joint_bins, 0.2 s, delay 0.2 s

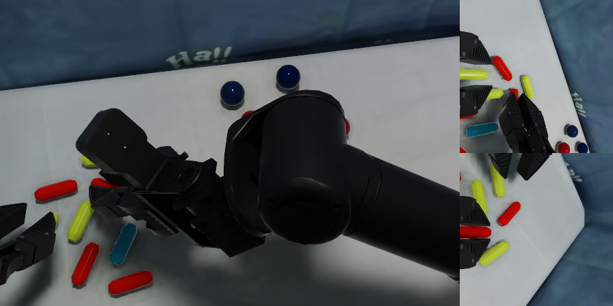R joints -35 -17 51 -105 -62 62 -30, 462 107 28, 47 48 -74, 70 -71 -1, 18. L joints 4 22 -2 -140 -25 79 -60, 426 196 64, 55 -38 -74, -57 -82 0, 29. Camera 147 34 761, 39 -11 -91, -27 -96 0

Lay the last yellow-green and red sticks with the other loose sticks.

127 128 128 127 127 128 128 71 128 128 128 128 128 128 128 70
